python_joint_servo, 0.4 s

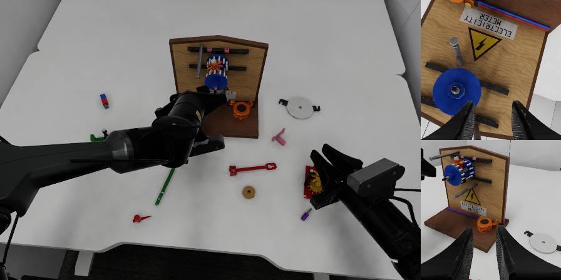R joints -14 70 -10 -56 -58 27, 285 -219 218, 84 52 -17, 53 -85 0, 18. L joints -50 109 -73 79 41 55, 419 28 193, 85 -3 -52, -16 94 -31, 30. Camera 16 -43 702, 50 5 -87, 10 -99 0
right.servo_j([-0.247, 1.226, -0.181, -0.979, -1.019, 0.475])
right.gripper.move(0.018)
left.servo_j([-0.867, 1.898, -1.279, 1.381, 0.723, 0.952])
left.gripper.move(0.030)

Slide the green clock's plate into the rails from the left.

right.gripper.move(0.019)
left.servo_j([-0.608, 1.864, -1.243, 0.926, 0.809, 1.153])
left.gripper.move(0.031)
